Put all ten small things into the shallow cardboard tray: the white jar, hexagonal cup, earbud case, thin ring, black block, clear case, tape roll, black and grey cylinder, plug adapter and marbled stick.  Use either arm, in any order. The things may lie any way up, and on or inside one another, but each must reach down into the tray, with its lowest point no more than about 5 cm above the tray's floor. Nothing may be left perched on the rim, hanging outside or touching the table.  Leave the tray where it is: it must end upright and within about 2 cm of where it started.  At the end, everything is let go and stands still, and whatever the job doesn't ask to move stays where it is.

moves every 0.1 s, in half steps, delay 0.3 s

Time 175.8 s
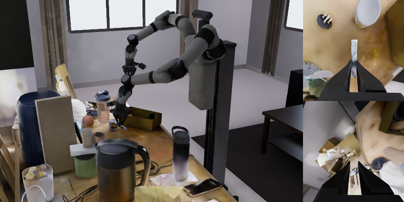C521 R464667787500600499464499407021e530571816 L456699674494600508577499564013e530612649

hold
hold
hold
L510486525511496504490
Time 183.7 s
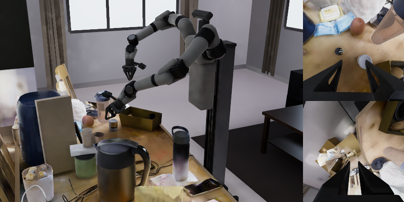C521 R464667787500600499464499407021e530571816 L437694690441577526541501591063e531612649

L476522496503498510500
L482526491503496510500
L488526491502498505500
L491522495501498504500
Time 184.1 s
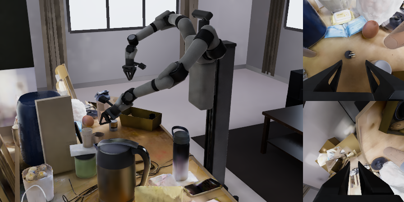C521 R464667787500600499464499407021e530571816 L430698682433571522536505593063e531617651

L492514499
L494514500501500503500
L494514498501500503500
L496514499501498503500
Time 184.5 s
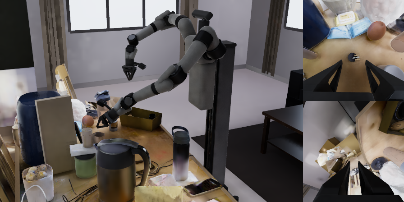C521 R464667787500600499464499407021e530571816 L427701680429567521534507594063e530620654

L497514501
L496514501501500503500
L498510499
L504510501
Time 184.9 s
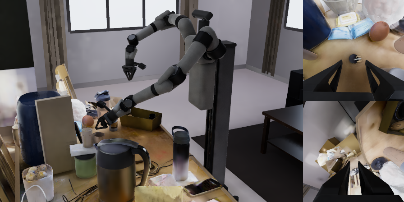C521 R464667787500600499464499407021e530571816 L425703679427565520532507594063e529622655

L503506503
L503506503
L504506501
L504506501
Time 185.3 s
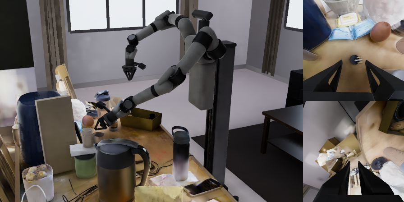C521 R464667787500600499464499407021e530571816 L424703679426564520532508594063e529623656

hold
hold
hold
hold
Le513524488
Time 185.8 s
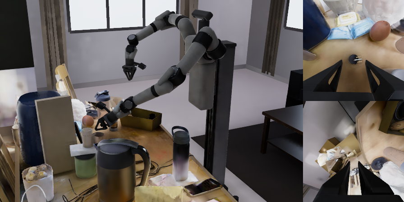C521 R464667787500600499464499407021e530571816 L424704679426564521532507594063e529624656

Le528548480
L509508505e536562483
L511514493e539570493
L507508486e537566497
L504500489
L501498485
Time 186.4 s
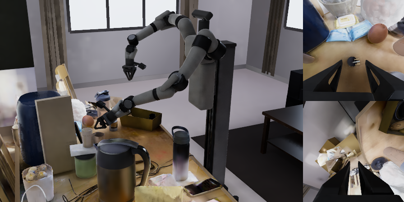C521 R464667787500600499464499407021e530571816 L424703681426564522533507594063e532630655

L497494478
L496494482
L500500489
L500500494
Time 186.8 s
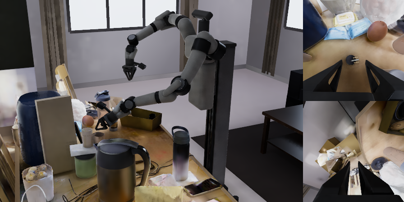C521 R464667787500600499464499407021e530571816 L424704681426564522533506594063e535636655

L499498496
L498496495
hold
hold
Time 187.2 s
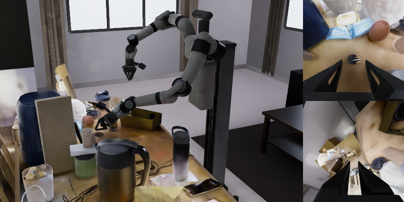C521 R464667787500600499464499407021e530571816 L424704680426564521533507594063e536637655

hold
hold
L489520500509490499500
L480540501517480495500
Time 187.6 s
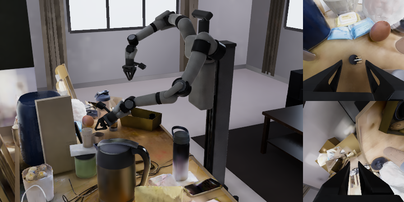C521 R464667787500600499464499407021e530571816 L424704679426564521532507594063e536638655

L482548515512486496500
L481536529
L479518522
L486512516
L488504515
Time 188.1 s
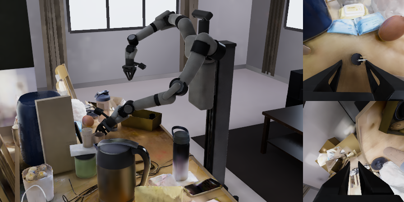C521 R464667787500600499464499407021e530571816 L422712677426566517523501597063e533639661

L489500513
L490496509501502503487
L494498506501502503487
L495498507501502503477
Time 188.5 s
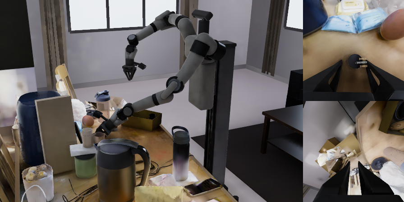C521 R464667787500600499464499407021e530571816 L420716679426565518523500597063e529638667

L497496509501500503485
L497496508500500500493
L496496505
L497496508
